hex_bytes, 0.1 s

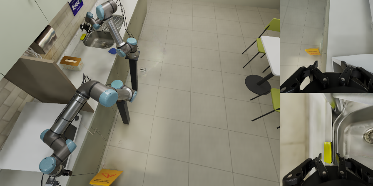R -751 1211 1614, -52 85 10, 83 53 -16, 58. L -539 1098 -31, -19 97 -15, -98 -17 14, 87. Camera 1293, 0 87 49, 100 0 0

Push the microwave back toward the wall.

80080080080080080055F8078107EE800800800002
